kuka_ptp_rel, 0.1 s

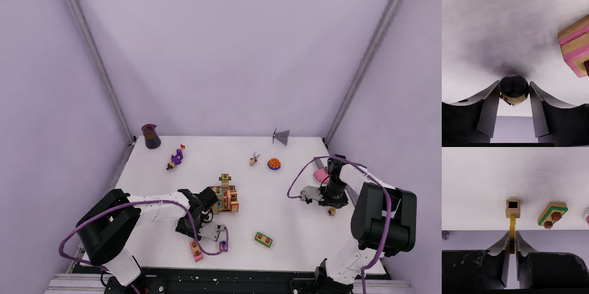R joints -16 97 65 -55 8 -103, 284 -445 68, -1 -14 -99, 100 -4 0, 7. L joints -46 94 51 -45 -8 63, 214 172 21, 8 6 -99, -95 32 -6, 43. Camera -126 16 825, 70 2 -71, 2 -100 -1

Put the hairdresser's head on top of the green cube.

R: PTP_REL {A1 0.66, A2 1.12, A3 2.25, A4 -1.73, A5 -0.17, A6 4.93}
R: GRIP(0.0)
L: PTP_REL {A1 0.44, A2 -2.87, A3 0.34, A4 -1.05, A5 -0.84, A6 -1.49}
L: GRIP(0.0)
